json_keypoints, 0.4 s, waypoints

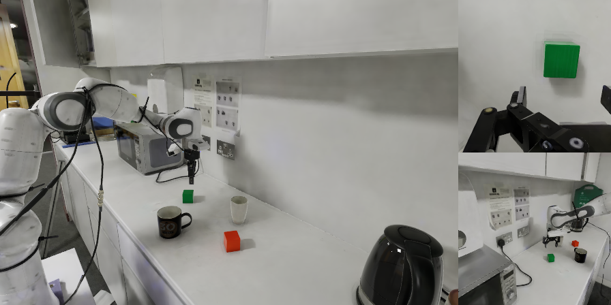R 641 78 113, -2 1 -100, 59 81 -1, 85. Camera 87 -786 577, 64 70 -30, 74 -67 3
{"arm": {"points": [643.2, 77.4, 232.8, 609.9, 36.0, 113.2, 671.8, 120.3, 112.5]}}

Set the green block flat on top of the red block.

{"arm": {"points": [627.4, 98.3, 229.1, 594.4, 57.5, 109.1, 661.5, 138.0, 109.1]}}
